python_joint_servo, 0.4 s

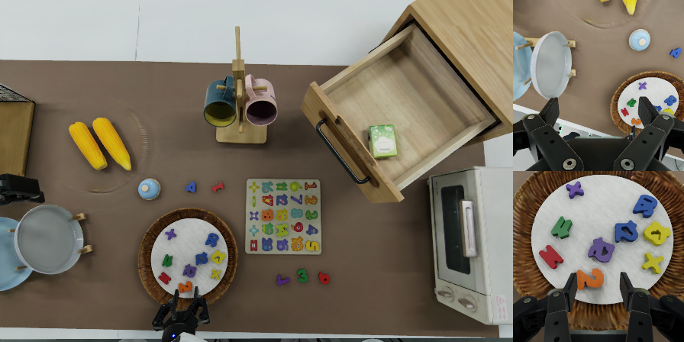R joints 35 19 40 -120 -62 132 110, 261 175 57, 56 8 -83, 14 -99 0, 52. L joints 1 -5 -2 -94 1 82 -19, 489 418 355, -10 1 -100, 35 -94 -4, 87. Camera 481 -15 859, 15 0 -99, 1 -100 0
right.servo_j([0.606, 0.328, 0.690, -2.096, -1.082, 2.298, 1.911])
right.gripper.move(0.052)
left.servo_j([0.018, -0.094, -0.032, -1.642, 0.024, 1.434, -0.324])
left.gripper.move(0.087)

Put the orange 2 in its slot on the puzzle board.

right.servo_j([0.628, 0.364, 0.678, -2.039, -1.091, 2.263, 1.910])
left.gripper.move(0.088)
